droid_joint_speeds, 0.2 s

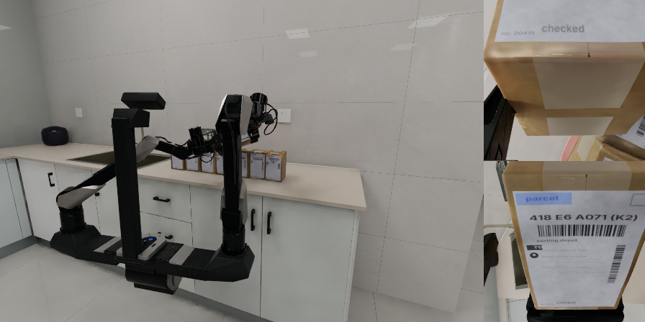R joints -7 83 -77 19 27 60, 368 -316 261, 87 33 -38, -23 -40 -88, 106. L joints -58 148 -127 -34 7 68, 387 -236 213, 61 -77 19, -23 -41 -88, 82. Camera -737 -523 371, 95 20 -22, 21 -98 0

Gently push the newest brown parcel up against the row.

[0.16, 0.11, 0.07, -0.20, -0.15, 0.08, 0.00, 0.00, 0.00, 0.00, 0.00, 0.00, 0.00, 0.42]
